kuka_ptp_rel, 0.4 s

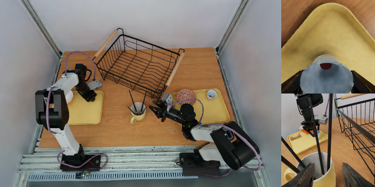R joints 28 76 10 61 -31 9, 250 -73 152, 51 85 -9, 83 -52 -21, 35. L joints 0 109 77 -54 4 46, 362 292 46, 5 -6 -100, -72 -69 0, 56. Camera -130 -22 951, 49 1 -87, -2 -100 -2

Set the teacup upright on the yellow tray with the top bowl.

R: PTP_REL {A1 0.00, A2 -0.05, A3 -0.09, A4 0.11, A5 0.13, A6 -0.06}
R: GRIP(34.9)
L: PTP_REL {A1 0.11, A2 -0.18, A3 0.13, A4 -0.23, A5 0.56, A6 0.58}
L: GRIP(74.3)
